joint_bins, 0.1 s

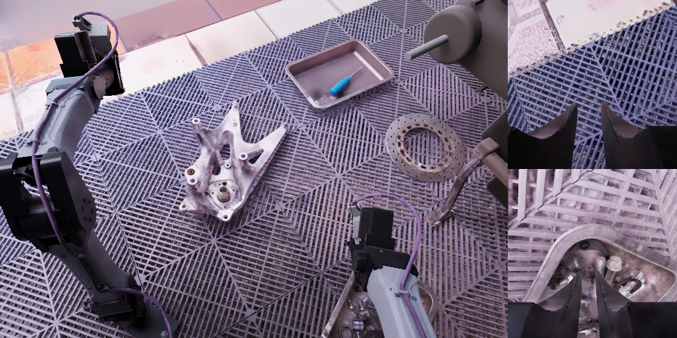R joints 20 101 64 -34 16 -16, 343 -188 39, 38 -16 -91, 47 -81 34, 14. L joints 40 108 92 -16 3 5, 418 593 196, 68 51 -53, 58 -82 -5, 23. Camera 76 -23 804, 43 25 -87, 50 -86 0

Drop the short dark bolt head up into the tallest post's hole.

128 130 128 128 129 128 39 128 128 128 128 128 128 68
